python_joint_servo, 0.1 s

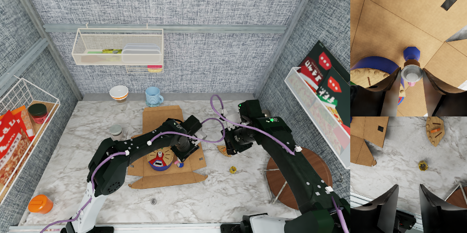R joints 7 77 73 -63 -7 -17, 272 -262 192, 38 18 -91, 42 -91 0, 32. L joints -51 128 109 -53 2 3, 301 -64 72, 17 -26 -95, -81 -59 1, 33. Camera -76 -17 806, 65 -2 -76, -2 -100 1
right.servo_j([0.117, 1.342, 1.279, -1.098, -0.130, -0.297])
right.gripper.move(0.032)
left.servo_j([-0.889, 2.237, 1.903, -0.928, 0.035, 0.052])
left.gripper.move(0.033)

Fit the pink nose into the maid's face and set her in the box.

right.servo_j([0.117, 1.342, 1.278, -1.098, -0.130, -0.297])
right.gripper.move(0.031)
left.gripper.move(0.046)
